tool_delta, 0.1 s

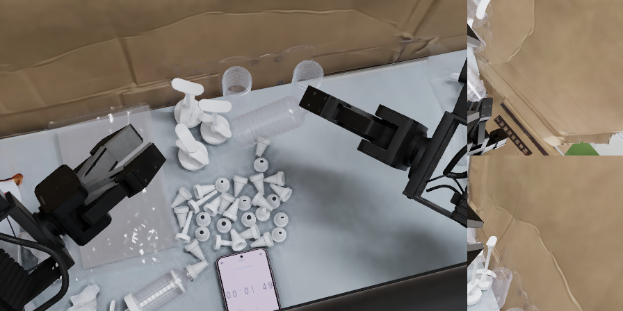R 99 697 227, -78 32 53, 45 88 13, 16. L -102 676 169, 74 2 67, 47 -73 -49, 63. Camera 921, 0 97 23, 100 0 0

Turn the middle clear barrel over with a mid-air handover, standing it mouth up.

R504494496511502512494 L490508523485503493499
